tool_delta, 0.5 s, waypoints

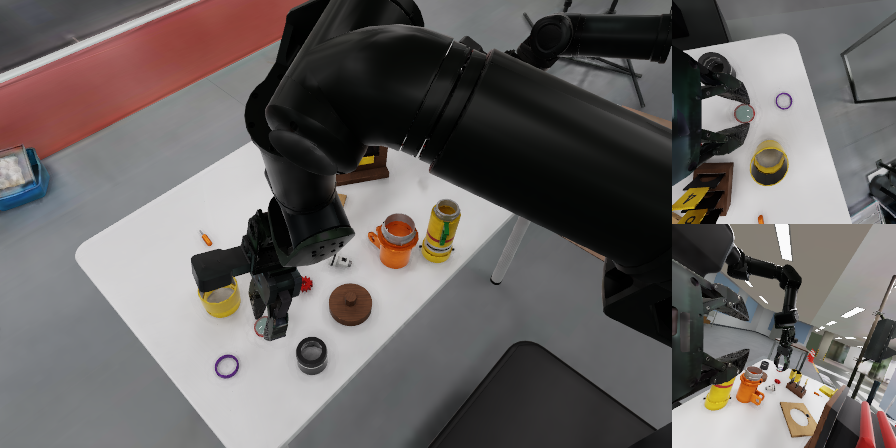R 211 559 665, -64 1 -77, -26 94 23, 57. L -129 760 392, -22 97 -12, -47 1 89, 40. Camera 789, 0 77 63, 100 0 0

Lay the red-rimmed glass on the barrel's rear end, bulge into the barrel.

R498500525500500501499 L465507447479482494460
